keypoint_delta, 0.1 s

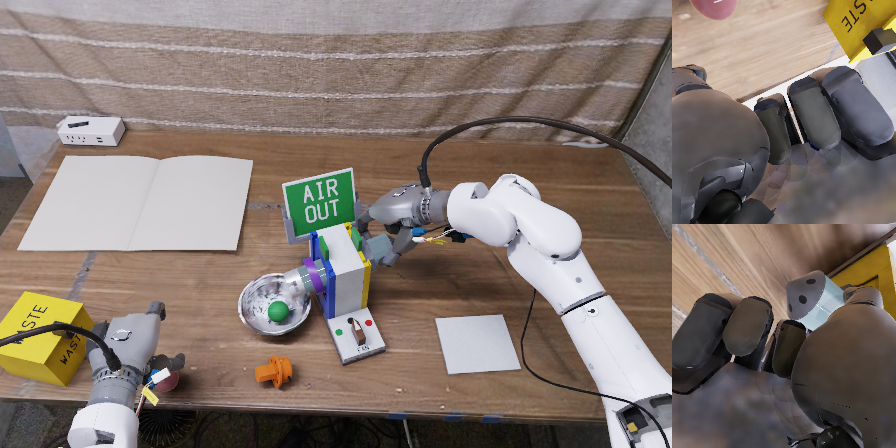R 87 698 556, -24 97 -9, 34 0 -94, 46, tips -17 -139 238, -16 -193 238, 4 -138 136, 28 -137 128, 36 -151 114. L -266 725 385, -3 94 35, -51 -31 80, 63, tips -62 133 223, -60 205 224, -24 140 124, -1 144 121, 16 150 113. Camera 824, 1 75 66, 100 -1 0

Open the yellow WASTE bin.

R500500500515499457484500543t500501500i500500500 L480503496472486511482503509t500499500i500501500
